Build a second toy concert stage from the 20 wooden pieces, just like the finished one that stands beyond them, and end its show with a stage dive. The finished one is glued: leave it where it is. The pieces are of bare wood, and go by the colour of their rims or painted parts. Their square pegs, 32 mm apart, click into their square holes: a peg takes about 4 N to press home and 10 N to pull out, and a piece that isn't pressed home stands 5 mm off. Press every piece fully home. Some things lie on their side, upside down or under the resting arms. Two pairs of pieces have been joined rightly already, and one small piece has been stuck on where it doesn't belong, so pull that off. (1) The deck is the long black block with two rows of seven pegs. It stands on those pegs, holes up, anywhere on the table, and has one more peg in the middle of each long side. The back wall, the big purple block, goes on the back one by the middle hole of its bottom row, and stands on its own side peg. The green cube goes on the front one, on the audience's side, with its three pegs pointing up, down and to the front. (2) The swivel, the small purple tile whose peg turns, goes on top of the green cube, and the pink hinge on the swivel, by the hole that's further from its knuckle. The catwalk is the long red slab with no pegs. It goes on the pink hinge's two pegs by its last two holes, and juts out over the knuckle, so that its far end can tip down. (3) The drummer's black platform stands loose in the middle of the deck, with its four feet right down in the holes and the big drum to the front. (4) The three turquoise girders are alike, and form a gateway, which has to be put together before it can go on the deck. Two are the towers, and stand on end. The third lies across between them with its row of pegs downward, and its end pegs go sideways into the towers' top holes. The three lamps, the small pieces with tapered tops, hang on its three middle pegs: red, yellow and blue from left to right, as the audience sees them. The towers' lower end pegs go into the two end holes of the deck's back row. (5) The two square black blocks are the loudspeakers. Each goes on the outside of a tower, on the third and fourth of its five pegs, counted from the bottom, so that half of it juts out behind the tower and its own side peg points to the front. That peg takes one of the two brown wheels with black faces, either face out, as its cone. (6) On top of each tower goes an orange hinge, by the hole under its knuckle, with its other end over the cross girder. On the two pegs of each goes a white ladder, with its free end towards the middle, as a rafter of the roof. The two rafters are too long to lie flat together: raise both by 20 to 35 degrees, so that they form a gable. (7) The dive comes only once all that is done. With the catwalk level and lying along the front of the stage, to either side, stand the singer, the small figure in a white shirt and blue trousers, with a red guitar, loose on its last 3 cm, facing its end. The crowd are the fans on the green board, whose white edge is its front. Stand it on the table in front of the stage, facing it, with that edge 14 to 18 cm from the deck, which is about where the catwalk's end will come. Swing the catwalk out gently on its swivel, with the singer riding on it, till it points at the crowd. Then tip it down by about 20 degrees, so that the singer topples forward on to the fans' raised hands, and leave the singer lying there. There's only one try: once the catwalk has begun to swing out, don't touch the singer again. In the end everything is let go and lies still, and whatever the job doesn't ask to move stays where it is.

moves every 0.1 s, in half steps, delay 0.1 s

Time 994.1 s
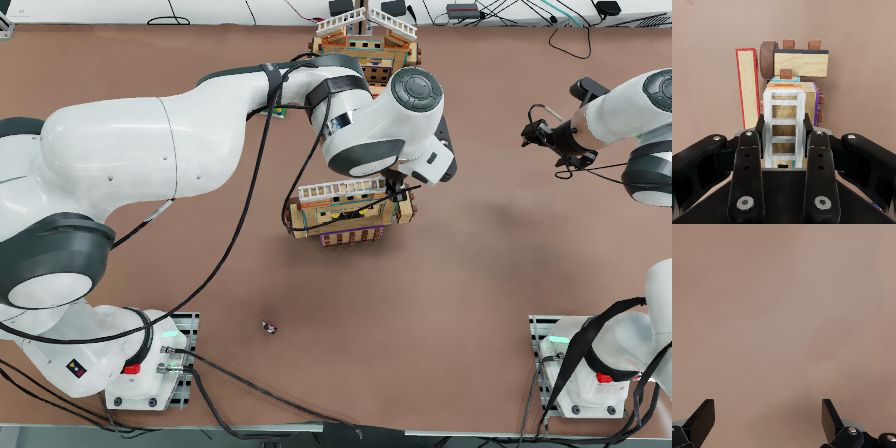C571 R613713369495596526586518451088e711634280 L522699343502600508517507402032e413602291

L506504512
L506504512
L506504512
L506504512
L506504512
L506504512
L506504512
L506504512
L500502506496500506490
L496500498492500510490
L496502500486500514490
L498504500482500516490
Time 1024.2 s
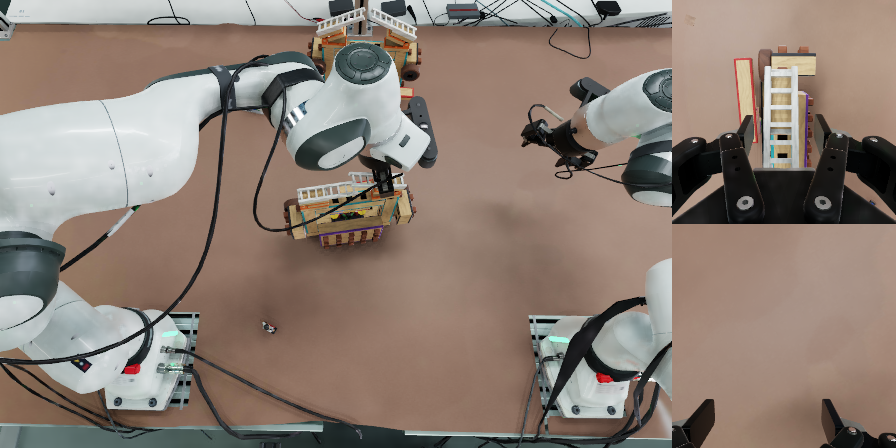C571 R613713369495596526586518451088e711634280 L518692342518598502515499401055e404596285

L508552502
L504536502
L502522502506502502500
L500514502506502502500
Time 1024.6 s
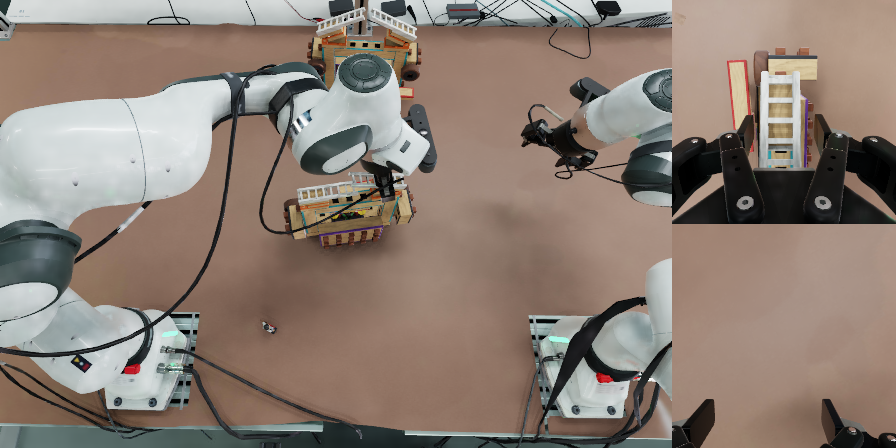C571 R613713369495596526586518451088e711634280 L520698342518598500515497401055e406598287

L500512502506502502500
L498512504506502502500
L498512504506502502500
L498512504506500502500
L498510504
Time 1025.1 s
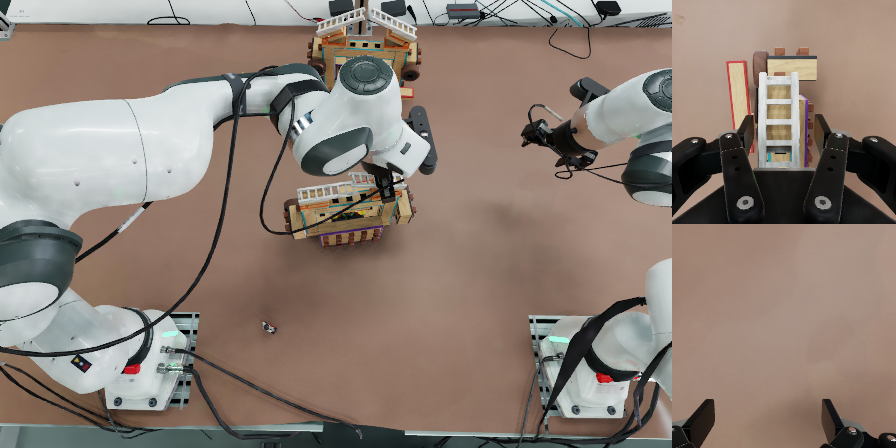C571 R613713369495596526586518451088e711634280 L520698342518598501514499401055e406598287

L498508504
L498504504
L498500504
hold
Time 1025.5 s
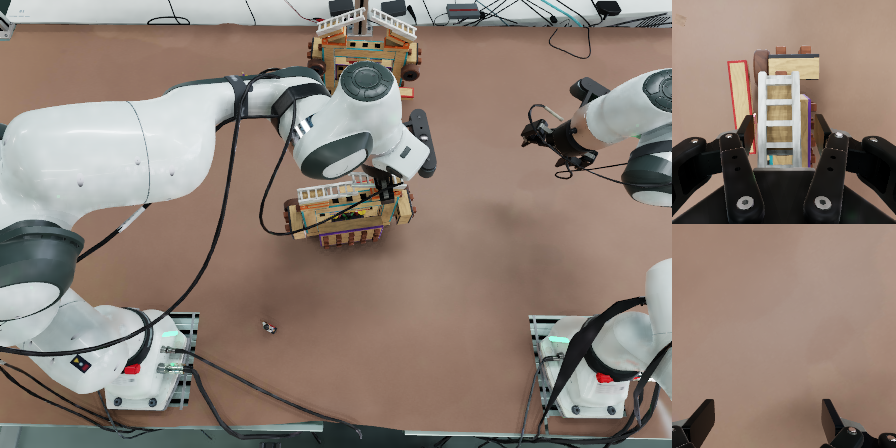C571 R613713369495596526586518451088e711634280 L520699342517598502514500401055e406598287

hold
hold
L500498500500500500460
L500498500500500500460
